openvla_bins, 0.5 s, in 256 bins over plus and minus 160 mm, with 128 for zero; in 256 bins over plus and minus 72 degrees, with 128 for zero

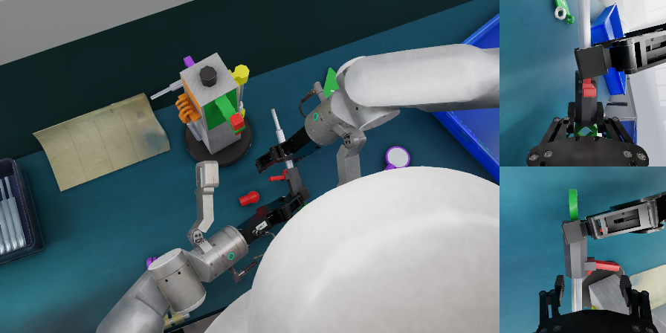R 53 -10 970, -40 35 85, -83 24 -50, 68. L 81 52 982, 75 -49 45, 45 -12 -88, 24. Camera 1034, 0 -27 -96

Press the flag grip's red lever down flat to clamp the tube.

132 142 128 134 127 117 254 128 128 128 128 128 128 0
